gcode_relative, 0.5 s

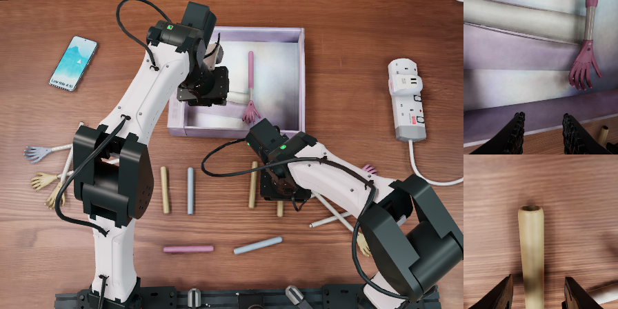R 231 -80 14, -4 -3 -100, -8 -100 3, 33. L 416 62 101, 0 -29 -96, -7 -95 29, 25. Camera 40 30 906, 30 0 -95, -2 -100 -1

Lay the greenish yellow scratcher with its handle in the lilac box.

T1 G91 G1 X8.1 Y6.5 Z13.3 A1.7 B-2.1 C-0.2 S0.0
T2 G91 G1 X-44.6 Y122.2 Z-7.5 A6.1 B0.5 C-2.7 S25.7
